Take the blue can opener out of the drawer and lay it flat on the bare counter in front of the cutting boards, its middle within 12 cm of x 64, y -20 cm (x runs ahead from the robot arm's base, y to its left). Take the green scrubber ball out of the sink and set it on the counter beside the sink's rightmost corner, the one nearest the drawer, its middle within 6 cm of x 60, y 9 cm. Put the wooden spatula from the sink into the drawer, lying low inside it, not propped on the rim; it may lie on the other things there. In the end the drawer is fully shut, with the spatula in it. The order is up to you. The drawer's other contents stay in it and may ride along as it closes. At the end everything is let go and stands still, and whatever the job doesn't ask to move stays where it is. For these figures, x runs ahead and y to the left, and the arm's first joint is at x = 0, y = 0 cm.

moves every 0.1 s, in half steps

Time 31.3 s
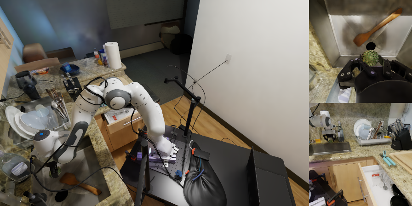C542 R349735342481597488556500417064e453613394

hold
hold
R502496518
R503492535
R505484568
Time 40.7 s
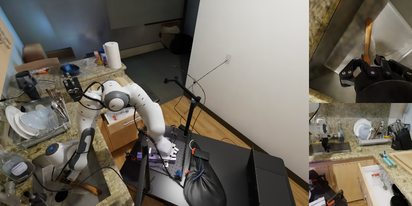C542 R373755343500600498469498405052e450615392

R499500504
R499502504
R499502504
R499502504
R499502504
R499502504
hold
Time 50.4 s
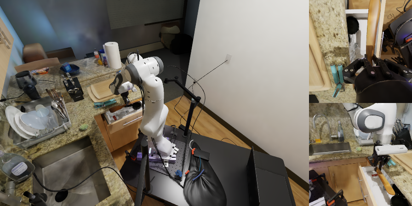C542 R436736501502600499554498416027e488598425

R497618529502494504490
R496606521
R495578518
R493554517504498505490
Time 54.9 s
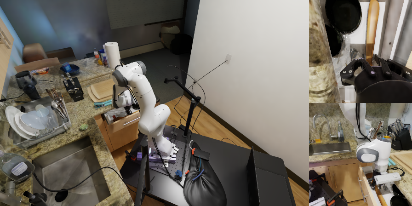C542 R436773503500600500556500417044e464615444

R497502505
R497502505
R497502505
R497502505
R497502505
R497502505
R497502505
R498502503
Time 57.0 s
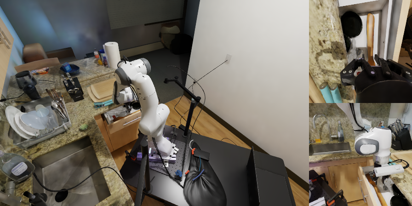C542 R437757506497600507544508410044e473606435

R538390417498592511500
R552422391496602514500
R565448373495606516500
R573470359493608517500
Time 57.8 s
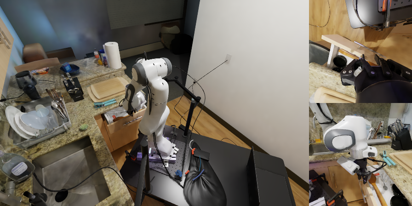C542 R453747482496599510450507414044e500595419

R548564402503584521500
R528590432497560519500
R515578452500540514500e391528575
R510600471501530510500
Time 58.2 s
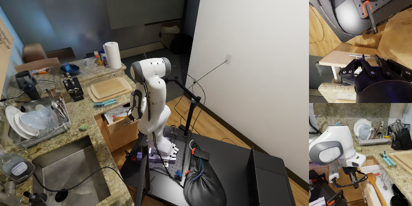C542 R458755472489598514423500437044e495597424

R500598486504522505500e299574588
R492596497508516503500e294590577
R490578515507510500500
R485560533507506500500
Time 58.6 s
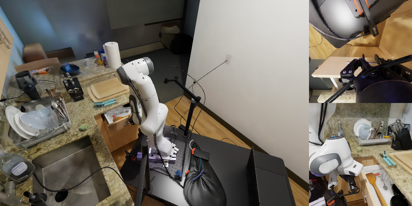C542 R457766473487598518418499443044e474605434

R476538544506504502500
R463522545505504503500
R453512553506504506500
R445506562507502507500
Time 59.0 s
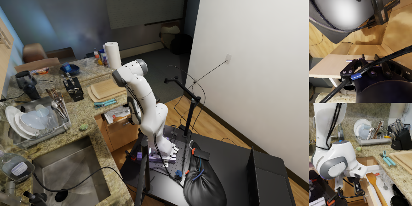C542 R454770479487597521417501444044e466611438

R433502583511502509500
R421498602514500512500
R414496613513500513500
R410496618515500514500
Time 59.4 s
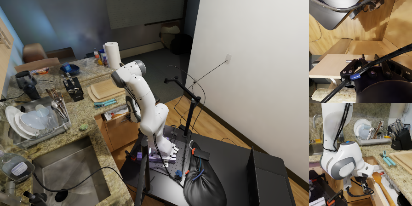C542 R446770490484595525417501444044e463614441

R410496618513500513500
R413498615514500512500
R416498610514500512500
R418498607512500510500e490534537
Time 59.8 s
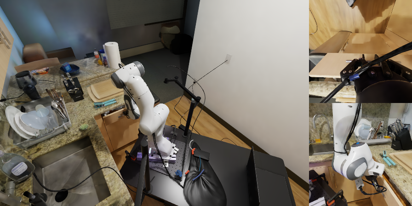C542 R437770504480593531417501444044e461618445

R428498591511500509500e496530536
R438498579509500508500
R452498562506500506500
R461498549
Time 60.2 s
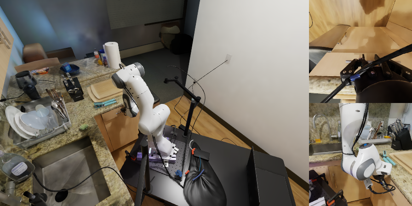C542 R428770516476590536417500445044e461622450

R466498540
R469498537
R471496533
R472496532
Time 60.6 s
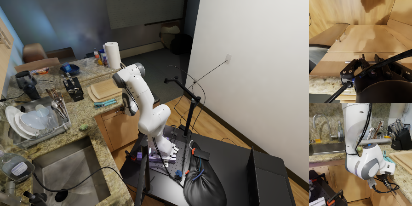C542 R426771520476590536416500445044e461624452

R476494525
R482494520
R485492516
R485490516
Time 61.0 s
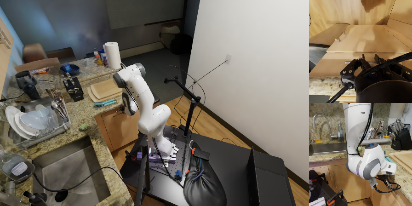C542 R425771521477591535416500445044e462624453

R486488515
R484488513
R484488513
R484488513
R484488513
R484488513
R486488515
R486488515
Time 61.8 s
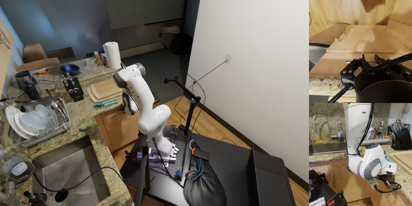C542 R425772521477591535417500444044e462624454

R486486515
R486486515
R486486515
R494486501
R505484489500500500500
R524480463497500498500
R543476438492500495500
R560450412485500490540
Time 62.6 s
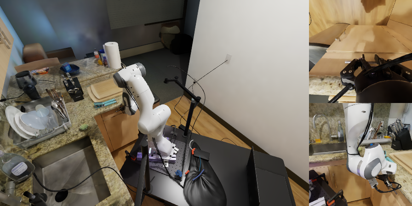C542 R425771520477591534417500444045e464622453

R577426390478502486540
R576404392477502485540
R568388404478502486533
R560398420483502489525
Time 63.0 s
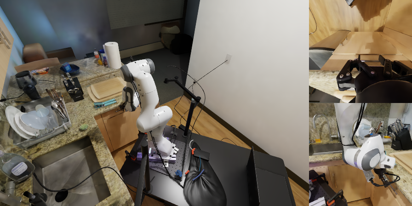C542 R430762513481595527417499445072e477612449

R556420429488498490516
R550458435490496489508
R541488438491496492500
R531508442493496493500
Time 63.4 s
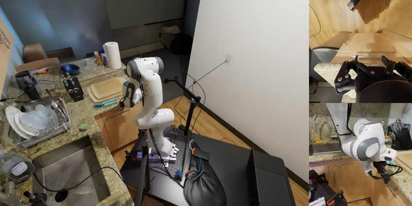C542 R433750511483595525416499445088e489604442

R526514445492496495500
R526516450493498493500
R524514453494498494500
R524512456494498494500
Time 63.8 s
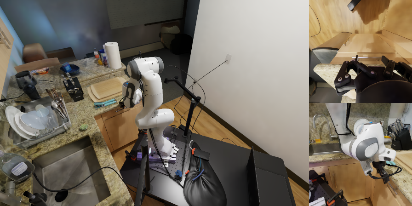C542 R434750510483596524416499445088e490604442

R524512456494498494500
R524512456494498494500
R524512456494498494500
R524512456494498494500
R522510459496498495500
R515504469
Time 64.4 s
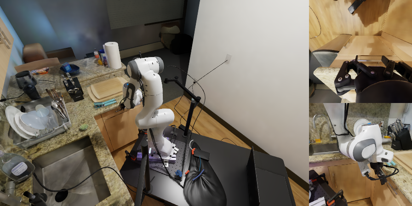C542 R436752506485596522417499445088e490603441

R508500484
R504496493
R501498498
hold
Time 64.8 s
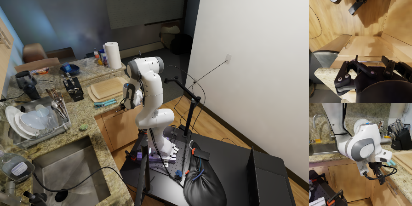C542 R436752505485597522417500444088e490603440

hold
hold
hold
hold
hold
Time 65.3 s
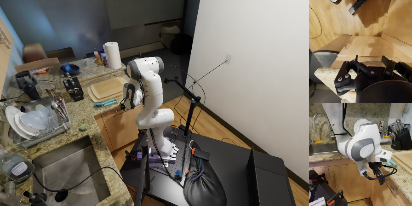C542 R436752505486597522417500444088e490603440

hold
hold
hold
hold
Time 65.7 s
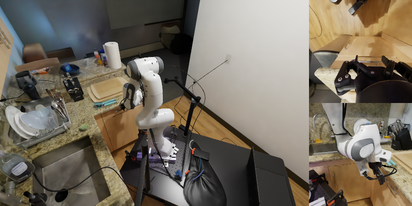C542 R437752504486597522417500444088e490603440

hold
hold
hold
hold
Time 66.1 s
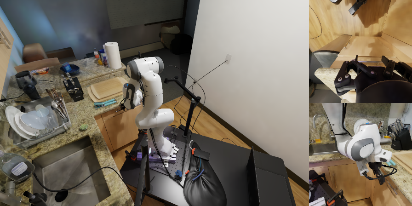C542 R437752504486597522417500444088e490603440

done
